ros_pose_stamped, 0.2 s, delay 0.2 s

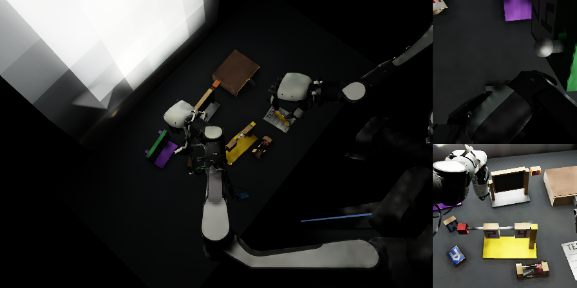R 320 -111 123, -3 70 -71, 100 3 0, 33, tips -48 -101 66, -48 -43 71, -30 -74 2, -42 -74 -12, -52 -71 -29. L 545 108 59, 2 -26 -96, 100 7 0, 17, tips 12 -90 76, 12 -47 77, 18 -73 14, 36 -72 6, 55 -70 -2. Camera 239 317 1011, 19 -21 -96, -76 -65 0
right_pose: {position: {x: 0.3203, y: -0.1106, z: 0.1233}, orientation: {x: -0.644, y: -0.664, z: -0.263, w: 0.274}}
right_gripper: {position: 0.0326}
right_thumb: {thumb_x: -0.0480, thumb_y: -0.1011, thumb_z: 0.0662}
right_index: {index_x: -0.0480, index_y: -0.0428, index_z: 0.0710}
right_middle: {middle_x: -0.0299, middle_y: -0.0744, middle_z: 0.0022}
right_ring: {ring_x: -0.0416, ring_y: -0.0736, ring_z: -0.0115}
right_little: {little_x: -0.0522, little_y: -0.0713, little_z: -0.0294}
left_pose: {position: {x: 0.5450, y: 0.1084, z: 0.0594}, orientation: {x: 0.674, y: 0.726, z: -0.092, w: 0.097}}
left_gripper: {position: 0.0165}
left_thumb: {thumb_x: 0.0117, thumb_y: -0.0905, thumb_z: 0.0760}
left_index: {index_x: 0.0117, index_y: -0.0468, index_z: 0.0771}
left_middle: {middle_x: 0.0184, middle_y: -0.0730, middle_z: 0.0145}
left_ring: {ring_x: 0.0364, ring_y: -0.0723, ring_z: 0.0056}
left_little: {little_x: 0.0553, little_y: -0.0704, little_z: -0.0018}

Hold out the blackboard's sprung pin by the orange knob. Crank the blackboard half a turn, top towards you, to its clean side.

right_pose: {position: {x: 0.3075, y: -0.1136, z: 0.1216}, orientation: {x: -0.646, y: -0.660, z: -0.264, w: 0.277}}
right_gripper: {position: 0.0396}
right_thumb: {thumb_x: -0.0480, thumb_y: -0.1009, thumb_z: 0.0661}
right_index: {index_x: -0.0480, index_y: -0.0434, index_z: 0.0708}
left_pose: {position: {x: 0.5450, y: 0.1084, z: 0.0594}, orientation: {x: 0.675, y: 0.726, z: -0.091, w: 0.097}}
left_gripper: {position: 0.0000}
